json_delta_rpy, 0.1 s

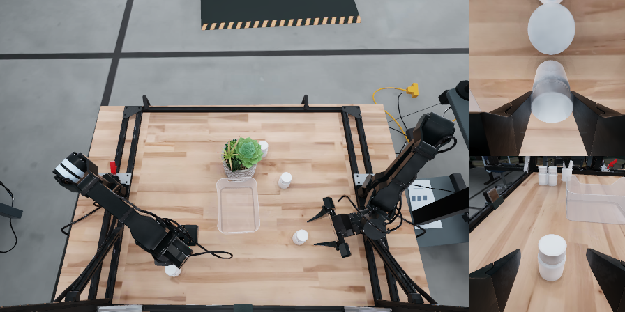R -153 -233 89, -18 89 -41, 98 20 0, 69. L -158 226 87, 18 -2 -98, 1 100 -1, 37. Camera -317 17 1045, 42 1 -91, 0 -100 -1

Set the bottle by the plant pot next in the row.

{"right": {"grip": 0.85}, "left": {"position": {"x": 0.5, "y": -0.1, "z": -0.2}, "grip": 0.33}}
